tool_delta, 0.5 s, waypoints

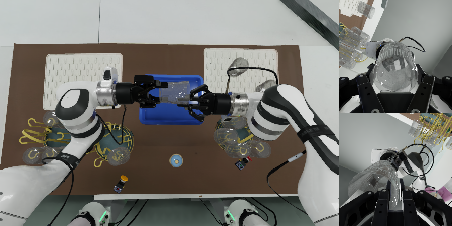R 49 554 102, -100 -3 3, -4 42 -91, 18. L -1 539 131, 100 1 2, 0 -88 47, 69. Camera 856, 2 99 12, 100 -2 0

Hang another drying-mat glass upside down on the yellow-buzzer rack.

R520487427493534504523 L483487419527520494460
